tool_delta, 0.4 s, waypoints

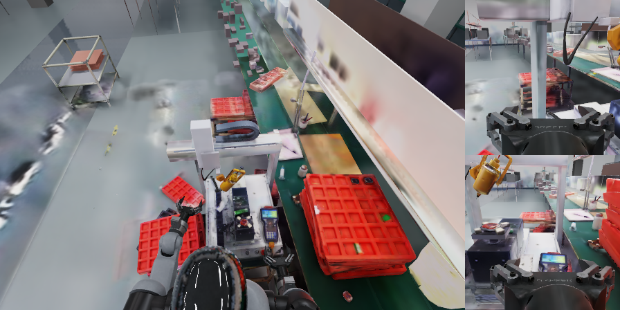R 188 1115 358, -6 31 95, 100 0 7, 99. L -244 1091 610, 19 26 95, 98 0 -20, 102. Camera 1282, -2 76 64, 100 2 0

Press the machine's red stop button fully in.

R435484521494463503441
